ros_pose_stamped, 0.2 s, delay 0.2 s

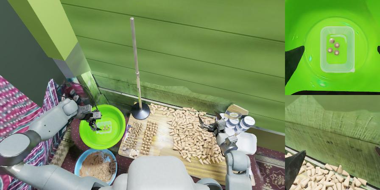R 422 -341 242, 94 23 -25, 24 -97 3, 101. L 441 313 83, 4 -41 -91, -100 -9 0, 101. Camera 25 29 1176, 50 0 -87, -2 -100 -2
right_pose: {position: {x: 0.4217, y: -0.3411, z: 0.2416}, orientation: {x: -0.783, y: -0.104, z: -0.610, w: 0.064}}
right_gripper: {position: 0.1014}
left_pose: {position: {x: 0.4414, y: 0.3126, z: 0.0830}, orientation: {x: 0.721, y: -0.659, z: 0.158, w: 0.142}}
left_gripper: {position: 0.1013}

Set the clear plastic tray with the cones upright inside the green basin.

left_pose: {position: {x: 0.4427, y: 0.3115, z: 0.1158}, orientation: {x: 0.721, y: -0.659, z: 0.162, w: 0.141}}
left_gripper: {position: 0.1014}
